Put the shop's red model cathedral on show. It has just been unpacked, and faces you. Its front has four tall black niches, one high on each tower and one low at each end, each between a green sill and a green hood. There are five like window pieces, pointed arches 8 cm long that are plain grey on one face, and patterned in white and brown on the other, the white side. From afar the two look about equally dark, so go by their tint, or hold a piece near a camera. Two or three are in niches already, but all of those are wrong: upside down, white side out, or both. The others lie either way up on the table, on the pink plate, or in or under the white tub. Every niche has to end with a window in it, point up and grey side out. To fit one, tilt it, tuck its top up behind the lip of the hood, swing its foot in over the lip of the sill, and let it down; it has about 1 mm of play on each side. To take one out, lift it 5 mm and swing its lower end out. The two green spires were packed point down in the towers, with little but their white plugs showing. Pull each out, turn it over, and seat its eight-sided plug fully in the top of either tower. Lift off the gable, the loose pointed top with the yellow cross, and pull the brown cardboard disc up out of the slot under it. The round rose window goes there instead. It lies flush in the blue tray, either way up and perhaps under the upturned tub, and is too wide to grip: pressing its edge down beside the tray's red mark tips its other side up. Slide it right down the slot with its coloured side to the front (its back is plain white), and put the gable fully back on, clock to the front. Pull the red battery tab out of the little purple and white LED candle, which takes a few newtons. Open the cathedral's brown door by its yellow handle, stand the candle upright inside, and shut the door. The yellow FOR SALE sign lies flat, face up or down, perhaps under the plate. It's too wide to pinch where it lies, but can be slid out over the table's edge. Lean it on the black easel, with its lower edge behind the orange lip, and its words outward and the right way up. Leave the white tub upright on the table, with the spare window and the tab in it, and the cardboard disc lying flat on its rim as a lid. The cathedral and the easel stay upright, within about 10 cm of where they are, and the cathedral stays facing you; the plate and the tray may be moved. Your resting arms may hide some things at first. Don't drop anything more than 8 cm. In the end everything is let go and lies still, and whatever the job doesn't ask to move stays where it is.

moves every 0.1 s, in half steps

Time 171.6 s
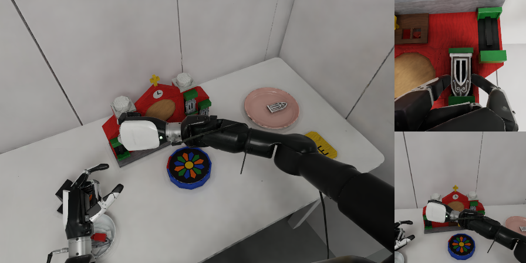C554 R456662374460550577411497455029e562640340 L451650327578481559438466571047e478683233

R514526470497496495490e520494513
R514526472499494492490
R512526469499494492490
R510526475497494493490
R507526479497494493490
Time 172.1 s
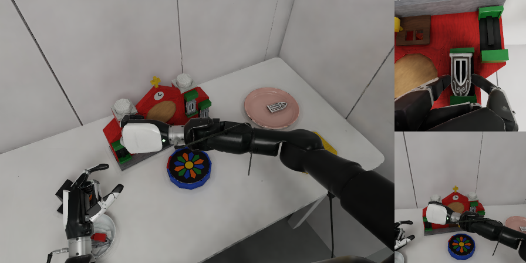C554 R458662372460550577410498456029e565639341 L451650327578481559438466571047e478683233

R505526480497494493490
R505526480497494493490
R505526480497494493490
R505526480497494493490
R505526480497494493490
R503526480497494493490
R503526482497494493490
R505526482497494493490
R505526480497494493490
R503524482497496493490
R503524482497496495490
R503524482497496495490
R503524482497496495490
R502524484497496495490
R502524484497496495490
R503524482497496495490
R503524482497496495490
R502524484497496493490
R503524482497496493490
R501516490499498496490
